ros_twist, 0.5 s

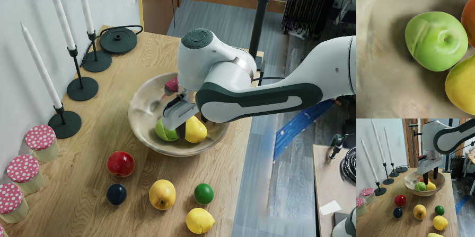R 524 -135 154, 0 0 -100, -63 -78 0, 79. Camera 455 521 1087, 10 -59 -80, -99 -16 0

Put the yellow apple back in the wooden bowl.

twist: {linear: {x: 0.063, y: 0.276, z: -0.008}, angular: {x: 0.00, y: 0.02, z: -0.88}}
gripper: {position: 0.080}
